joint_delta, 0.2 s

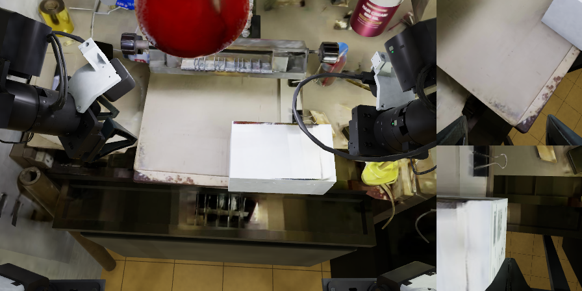R joints 19 71 76 -78 -6 21, 222 -216 213, 23 19 -95, 1 -98 -19, 0. L joints -19 73 71 -61 26 28, 250 146 222, 25 -55 -80, -82 -56 13, 60. Camera 3 1 705, 40 -1 -91, -1 -100 1

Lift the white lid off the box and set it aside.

R502493493506491504500 L386574503626577592499
